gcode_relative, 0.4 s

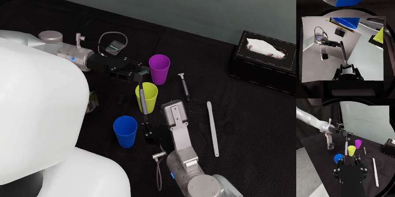R 364 -41 173, 69 67 -27, 69 -72 -2, 33. L 437 27 228, 3 -100 5, 91 0 -42, 39. Camera -115 -229 938, 55 24 -80, 39 -92 0

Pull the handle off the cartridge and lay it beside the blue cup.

T1 G91 G1 X4.1 Y8.4 Z8.7 A0.0 B0.0 C0.0 S33.8
T2 G91 G1 X1.8 Y0.0 Z-1.3 A-3.8 B4.0 C1.7 S0.0
